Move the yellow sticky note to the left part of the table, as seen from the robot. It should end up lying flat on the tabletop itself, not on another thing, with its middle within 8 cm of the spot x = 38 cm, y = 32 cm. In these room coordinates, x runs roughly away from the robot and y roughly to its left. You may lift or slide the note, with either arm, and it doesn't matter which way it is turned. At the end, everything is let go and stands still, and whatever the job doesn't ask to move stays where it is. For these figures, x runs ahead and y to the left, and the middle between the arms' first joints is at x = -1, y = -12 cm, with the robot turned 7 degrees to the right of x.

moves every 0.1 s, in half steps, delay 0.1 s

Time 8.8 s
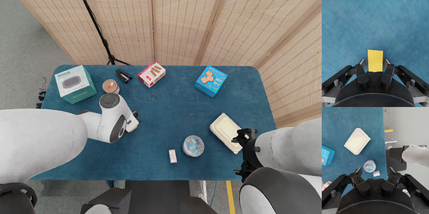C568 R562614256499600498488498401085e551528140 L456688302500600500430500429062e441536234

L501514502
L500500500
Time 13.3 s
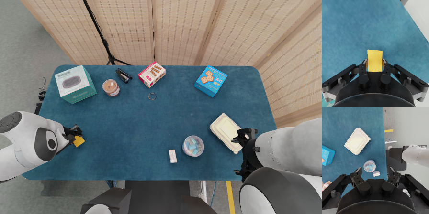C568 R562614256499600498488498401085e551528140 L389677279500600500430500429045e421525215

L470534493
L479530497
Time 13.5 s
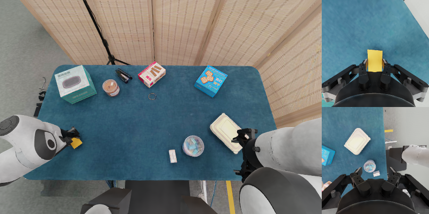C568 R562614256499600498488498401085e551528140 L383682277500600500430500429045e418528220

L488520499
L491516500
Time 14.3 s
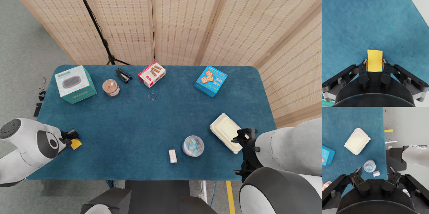C568 R562614256499600498488498401085e551528140 L380687276500600500430500429045e415531225

hold
hold
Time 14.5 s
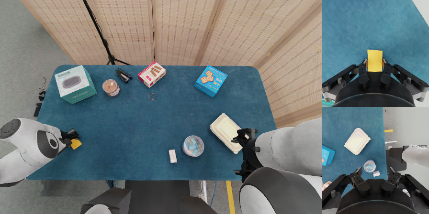C568 R562614256499600498488498401085e551528140 L380687276500600500430500429045e415531225

L500498500500500500540
L500498500500500500540
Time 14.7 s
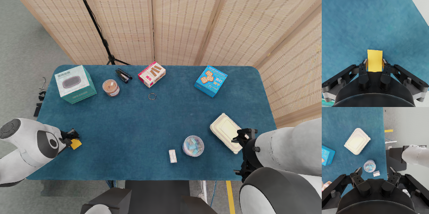C568 R562614256499600498488498401085e551528140 L380687276500600500430500429047e415531225

L500496500500500500537
L500496500500500500528
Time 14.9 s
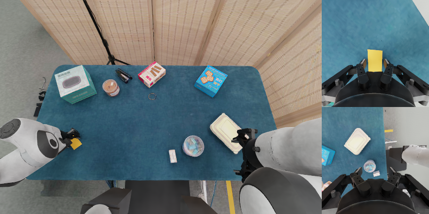C568 R562614256499600498488498401085e551528140 L380687276500600500430500429062e415531225

L500478500500500500519
L501462497500500500510
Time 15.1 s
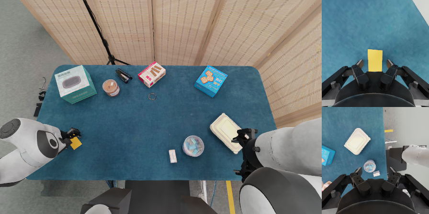C568 R562614256499600498488498401085e551528140 L380686276500600500430500429080e415530224

L501422497
L502398495
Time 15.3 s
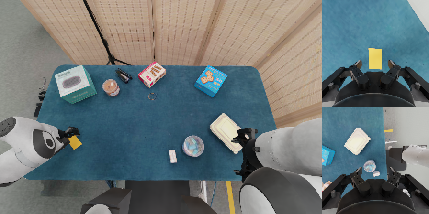C568 R562614256499600498488498401085e551528140 L380681277500600501430500429085e417528219

L502384495
L503390492
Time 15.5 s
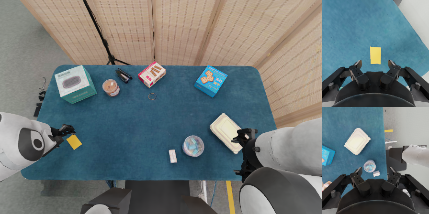C568 R562614256499600498488498401085e551528140 L380673277500600501430501429085e419525211

L502424495
L503448496
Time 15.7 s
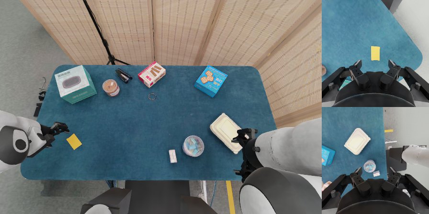C568 R562614256499600498488498401085e551528140 L380659277500600501430501429085e422521198

L500480496
L500494496
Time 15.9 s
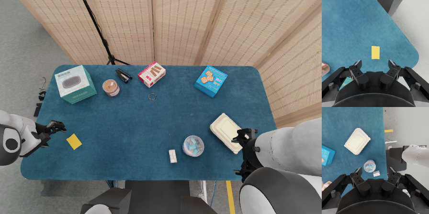C568 R562614256499600498488498401085e551528140 L380654277500600501430501429085e423521194

hold
hold
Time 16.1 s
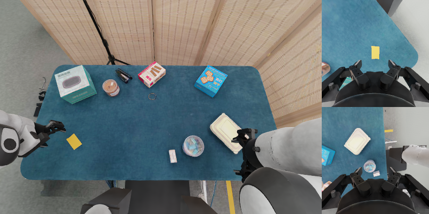C568 R562614256499600498488498401085e551528140 L380654276500600500430500429085e423520193

hold
hold
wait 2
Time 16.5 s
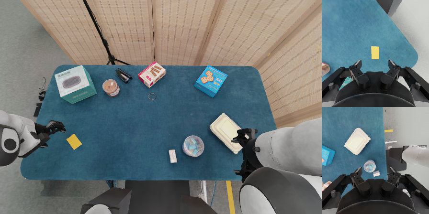C568 R562614256499600498488498401085e551528140 L380654276500600500430500429085e423520193

hold
hold
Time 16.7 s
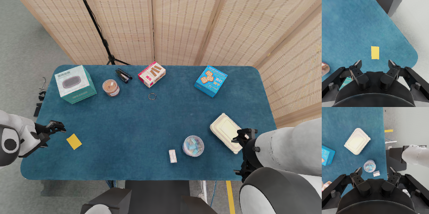C568 R562614256499600498488498401085e551528140 L380654276500600500430500429085e423520193

hold
hold
